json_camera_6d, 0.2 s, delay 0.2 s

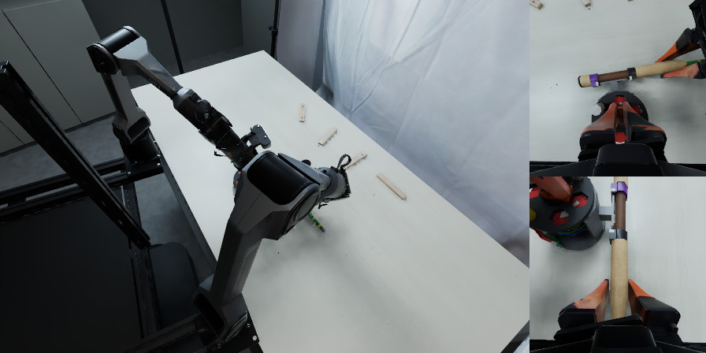R 97 67 776, -27 22 94, 85 -41 34, 26. L -26 -15 775, 39 43 81, 38 73 -57, 7. Camera 688, 1 -61 -79
{"right": {"position": [0.097, 0.067, 0.776], "rotation": [-0.463, -0.883, 0.079, 0.845, -0.413, 0.339], "gripper": 0.026}, "left": {"position": [-0.026, -0.015, 0.775], "rotation": [0.838, -0.531, -0.124, 0.376, 0.728, -0.573], "gripper": 0.007}}

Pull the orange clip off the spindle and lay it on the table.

{"right": {"position": [0.095, 0.069, 0.776], "rotation": [-0.461, -0.884, 0.080, 0.846, -0.411, 0.339], "gripper": 0.000}, "left": {"position": [-0.016, -0.024, 0.781], "rotation": [0.783, -0.619, -0.059, 0.502, 0.685, -0.528], "gripper": 0.000}}
